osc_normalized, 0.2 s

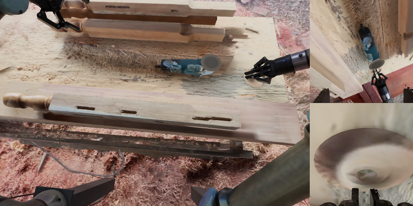R 654 -461 21, 1 71 -71, -100 1 0, 16. L 628 198 368, -1 -75 -66, 93 -26 27, 88. Camera 224 -72 750, 33 7 -94, 8 -100 -4

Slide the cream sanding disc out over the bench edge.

[0.001, -0.031, 0.004, 0.000, 0.000, 0.000, 0.63, 0.000, 0.000, 0.000, 0.000, 0.000, 0.000, -1.00]
